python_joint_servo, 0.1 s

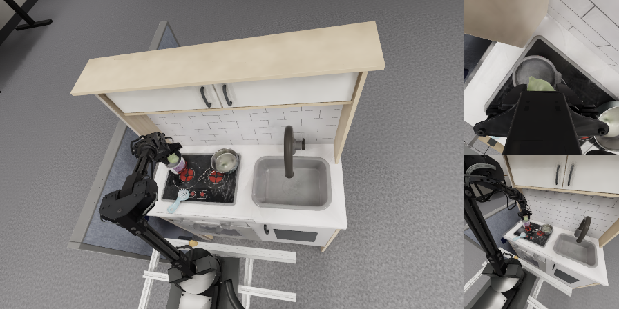R joints 25 18 10 10 48 -17, 332 175 91, 16 14 -98, 63 -78 -1, 35. Camera 5 -251 746, 44 28 -85, 15 -96 -24
arm.servo_j([0.434, 0.309, 0.183, 0.176, 0.844, -0.294])
arm.gripper.move(0.035)

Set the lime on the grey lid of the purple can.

arm.servo_j([0.458, 0.317, 0.158, 0.162, 0.838, -0.242])
arm.gripper.move(0.028)
